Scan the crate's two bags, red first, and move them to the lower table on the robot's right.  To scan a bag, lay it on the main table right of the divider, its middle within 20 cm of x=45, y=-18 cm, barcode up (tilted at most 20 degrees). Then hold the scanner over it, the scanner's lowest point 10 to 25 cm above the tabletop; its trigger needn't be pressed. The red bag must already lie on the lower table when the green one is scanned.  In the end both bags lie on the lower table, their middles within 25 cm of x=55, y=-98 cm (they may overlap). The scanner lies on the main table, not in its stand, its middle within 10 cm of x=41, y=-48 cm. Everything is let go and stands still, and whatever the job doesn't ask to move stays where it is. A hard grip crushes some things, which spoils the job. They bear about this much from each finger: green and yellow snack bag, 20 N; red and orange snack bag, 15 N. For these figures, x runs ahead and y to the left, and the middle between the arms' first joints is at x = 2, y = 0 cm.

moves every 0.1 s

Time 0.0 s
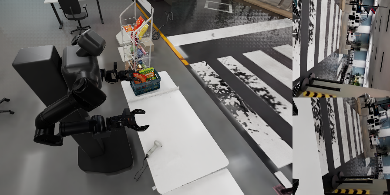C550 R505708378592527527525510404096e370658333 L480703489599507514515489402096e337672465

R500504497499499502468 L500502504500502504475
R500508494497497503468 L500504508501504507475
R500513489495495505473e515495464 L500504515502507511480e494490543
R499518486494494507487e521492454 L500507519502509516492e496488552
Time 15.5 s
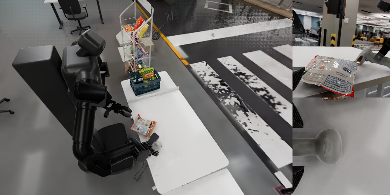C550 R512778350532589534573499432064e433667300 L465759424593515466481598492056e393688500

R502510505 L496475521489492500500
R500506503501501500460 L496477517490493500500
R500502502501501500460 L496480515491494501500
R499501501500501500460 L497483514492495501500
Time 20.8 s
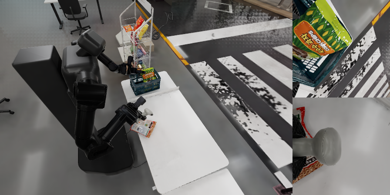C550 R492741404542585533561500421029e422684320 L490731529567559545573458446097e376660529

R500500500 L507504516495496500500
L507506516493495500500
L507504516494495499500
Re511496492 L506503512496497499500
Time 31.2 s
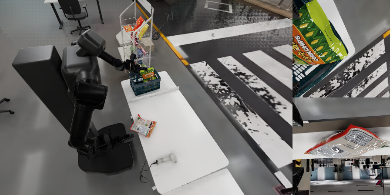C550 R473776374593518533519402502067e409683324 L495736540561567542579450463097e379660529

R500505503498497498500
R499507504498497498500
R500507503498497497500
R500504503
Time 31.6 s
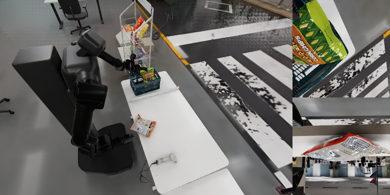C550 R472778375592516536515401505067e410685328 L495736540561567542579450463097e379660529

R501502501
hold
hold
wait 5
R500500506
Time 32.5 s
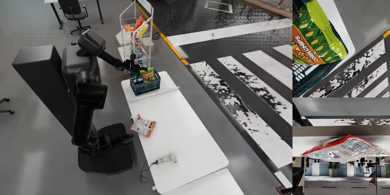C550 R473779376592516536515401506067e411686329 L495736540561567542579450463097e379660529

R500500513
R500501524500501500500
R500502531500502500500
R499502533
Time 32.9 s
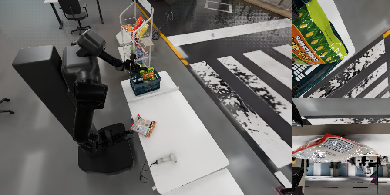C550 R472779384592516535515401505067e410687334 L495736540561567542579450463097e379660529

R500502527499501500500
R501502519
R502501516500501500495
R504501512500501500495
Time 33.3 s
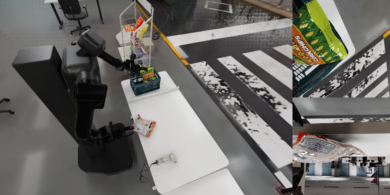C550 R473779394593516534515401505066e410690341 L495736540561567542579450463097e379660529

R504501511500500500492
R504501508499500500493
R503501507499500500495e508503503
R502500504e509503501
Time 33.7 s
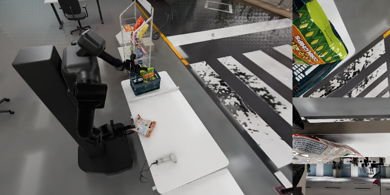C550 R474780397593516533515401505058e411691344 L495736540561567542579450463097e379660529

R503499505
R504500504
R505500504
R504500504
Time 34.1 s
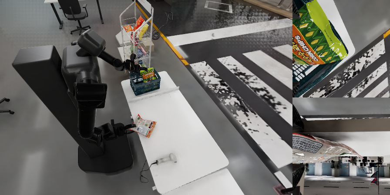C550 R475780399593516534515401506058e413691344 L495736540561567542579450463097e379660529

R502500501500500500495
R501500501500500500495
R500500500500500500492
R500500500500500500492
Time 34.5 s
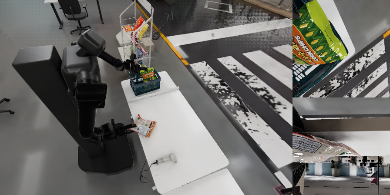C550 R476779399593515534514401506051e413691344 L495736540561567542579450463097e379660529

R500500500500500500492
R500500500500500500492
R500500500500500500492
R500500500500500500492
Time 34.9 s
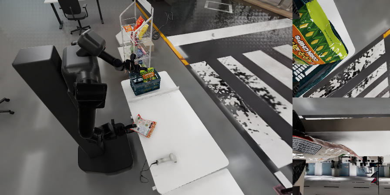C550 R476779399593515534514401506043e413691344 L495736540561567542579450463097e379660529

R500500500500500500492
R500500500500500500492
R500500500500500500492
R500500500500500500492
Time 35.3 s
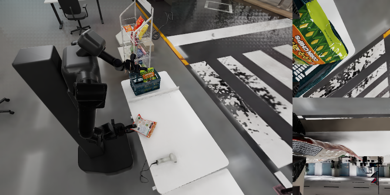C550 R476779399593515534514401506035e413691344 L495736540561567542579450463097e379660529

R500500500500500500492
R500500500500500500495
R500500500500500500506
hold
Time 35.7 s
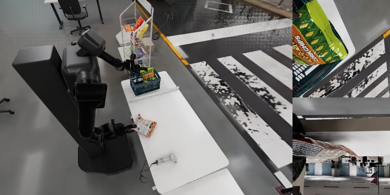C550 R476779399593515534514401506034e413691343 L495736540561567542579450463097e379660529

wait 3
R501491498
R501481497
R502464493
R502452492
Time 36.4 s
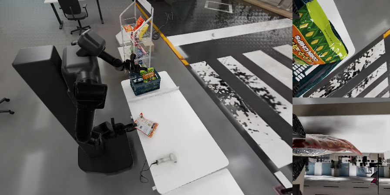C550 R477769398593516534514401506031e411688335 L495736540561567542579450463097e379660529

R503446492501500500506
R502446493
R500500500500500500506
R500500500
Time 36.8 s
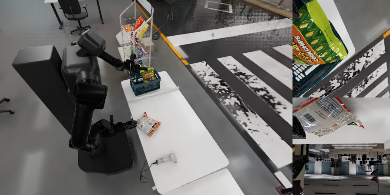C550 R478758397593515534514401506027e410683324 L495736540561567542579450463097e379660529

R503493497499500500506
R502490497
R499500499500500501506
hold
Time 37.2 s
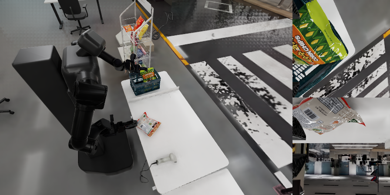C550 R479756396593515534514401506023e410682323 L495736540561567542579450463097e379660529

R499501498499500500506
hold
R499500499500500500506
hold
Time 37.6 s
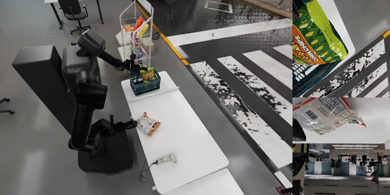C550 R478756396593515534514401506019e410682323 L495736540561567542579450463097e379660529

R500500500500500500506
hold
R501500500500500500506
hold
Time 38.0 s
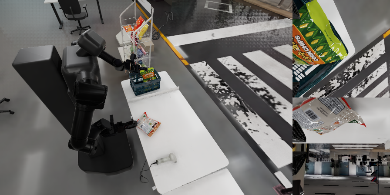C550 R478756396593515534514401506016e410682323 L495736540561567542579450463097e379660529

R500500500500500500506
hold
R500500500500500500506
hold
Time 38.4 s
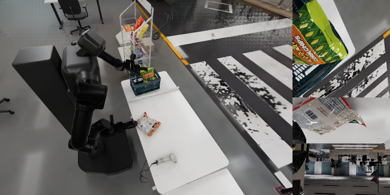C550 R478756396593515534514401506011e410682323 L495736540561567542579450463097e379660529

R500500500500500500506
hold
R500500500500500500506
hold
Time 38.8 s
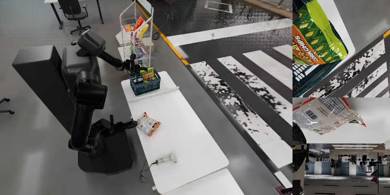C550 R478756396593515534514401506007e410682323 L495736540561567542579450463097e379660529

R500500500500500500506
hold
R500500500500500500506
hold
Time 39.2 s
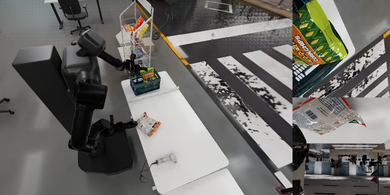C550 R478756396593515534514401506004e410682323 L495736540561567542579450463097e379660529

R500500500500500500506
hold
R500500500500500500506
hold
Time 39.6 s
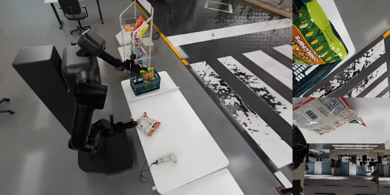C550 R478756396593515534514401506000e410682323 L495736540561567542579450463097e379660529

R500500500500500500506
hold
R504502502499500503514
R508503504497499506508
R516503509495498510505
R520505511494498514500
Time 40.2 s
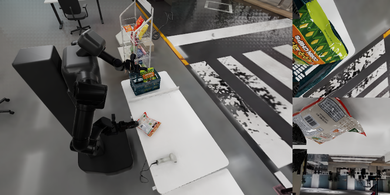C550 R482759397589530534527405513007e414682320 L495736540561567542579450463097e379660529

R523502513495497515500
R523502514495497515500
R524502514494497514500
R524502515494497514500
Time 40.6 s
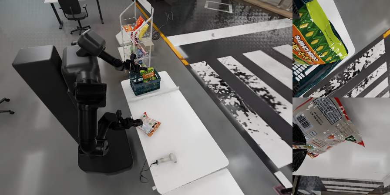C550 R490763402577554533549416523006e426682318 L495736540561567542579450463097e379660529

R524503513494498514500
R525502514494498514500
R524502513494497513500
R523501511495497511500
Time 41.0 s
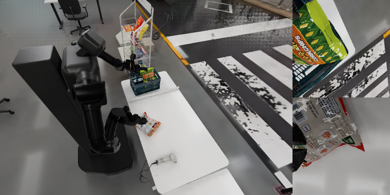C550 R498766406562573529565431533006e440683320 L495736540561567542579450463097e379660529

R517501509497498508500
R513502507498499505500
R509505504498499504500
R508505504499500504500
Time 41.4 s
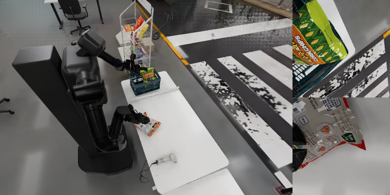C550 R502767408555579527570438536006e446683322 L495736540561567542579450463097e379660529

R507504504499500504500
R506502504
R505503504499499502500
R504505503
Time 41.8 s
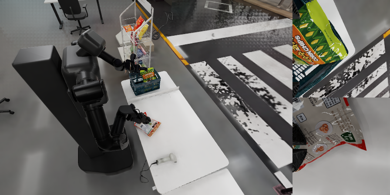C550 R504769409552581527572442538006e448683323 L495736540561567542579450463097e379660529

R505504503500500501500
R502502502
R501499502
R501499502
hold
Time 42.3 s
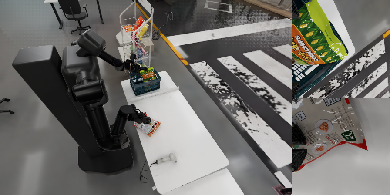C550 R505770409551582526572443538006e449683324 L495736540561567542579450463097e379660529

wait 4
R500501500
hold
R500502500
R500503501
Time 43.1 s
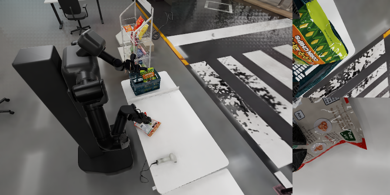C550 R505770409551582527573443538006e449683324 L495736540561567542579450463097e379660529

R500504500
R499505500
R500500500
R500500500
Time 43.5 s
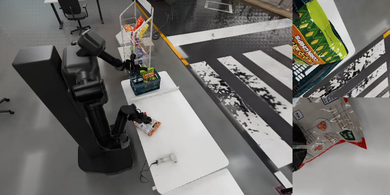C550 R506771410551582527572442538006e449684324 L495736540561567542579450463097e379660529

hold
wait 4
R500502499
R500502500
R500502500
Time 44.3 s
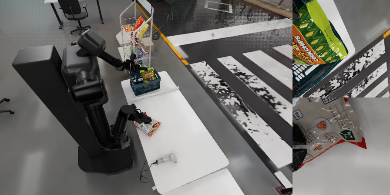C550 R506771410551582527572442538006e449684325 L495736540561567542579450463097e379660529

R500502500
R499502499
R495501498500498500500
R491501497500497500500
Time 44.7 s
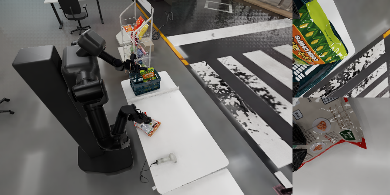C550 R506771410551581527572442538006e449684324 L495736540561567542579450463097e379660529

R487502496500495500500
R484503495500494500500
R483503494500494501500
R483503494499495501500
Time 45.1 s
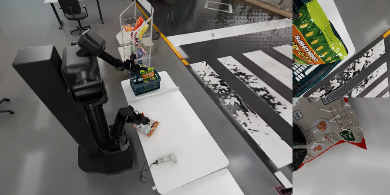C550 R501771409550581532568441544005e449681320 L495736540561567542579450463097e379660529

R483503494499495501500
R482504495500494501500
R483504494500494501500
R483504494499495502500
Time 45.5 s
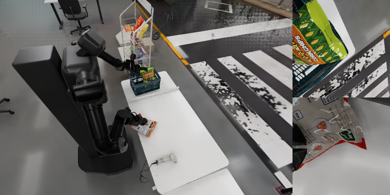C550 R497771408548580535565440548005e448679316 L495736540561567542579450463097e379660529

R487504495499497502500
R488503496499497501500
R488503496499497501500
R488504495499496501500
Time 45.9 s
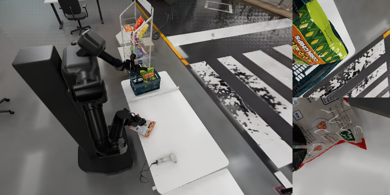C550 R493771407546581537562441551005e448677314 L495736540561567542579450463097e379660529

R489504496500497501500
R490504495500497501500
R489504495499497502500
R491503496
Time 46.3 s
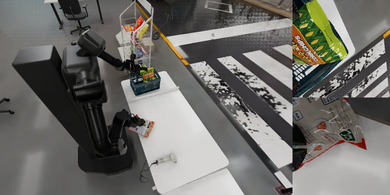C550 R491771406544581539560441553005e448676312 L495736540561567542579450463097e379660529

R493503497
R495503497
R495503497
R500500500500500500500
R500500500
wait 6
R497487497500500500525
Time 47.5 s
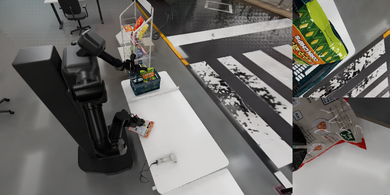C550 R491771406544581539560441554005e448676312 L495736540561567542579450463097e379660529

R494473493500500500525
R490476486504503493540
R486485480508505488540
R477499471508506488534
